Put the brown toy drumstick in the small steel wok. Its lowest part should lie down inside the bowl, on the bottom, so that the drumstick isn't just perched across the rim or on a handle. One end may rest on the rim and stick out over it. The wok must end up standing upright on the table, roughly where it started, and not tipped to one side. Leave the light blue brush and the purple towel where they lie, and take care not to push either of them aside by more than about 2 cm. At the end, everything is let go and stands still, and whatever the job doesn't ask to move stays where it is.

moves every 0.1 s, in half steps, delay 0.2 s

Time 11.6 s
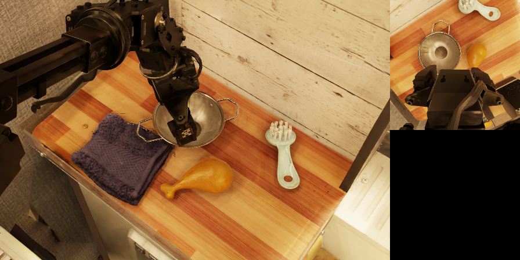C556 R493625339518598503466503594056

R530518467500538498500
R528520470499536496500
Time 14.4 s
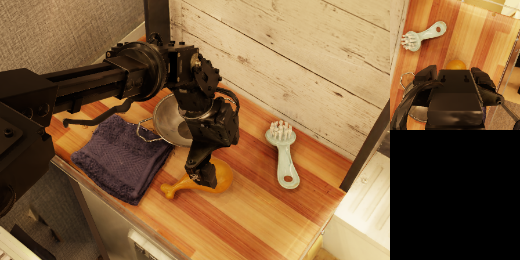C556 R505633330526596492537498593056

R502510498502500502500
R502512500
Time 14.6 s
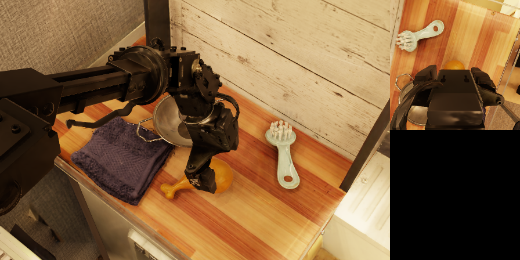C556 R505635329525596491537499593056

R500514502
R498516502
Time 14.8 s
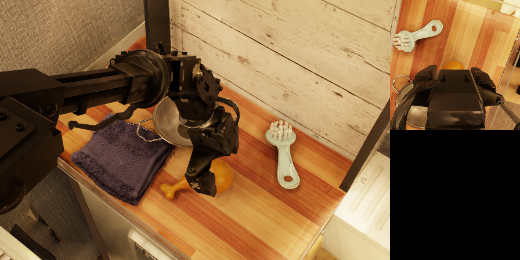C556 R505636329525596491538499593056

R498516502
R501516504
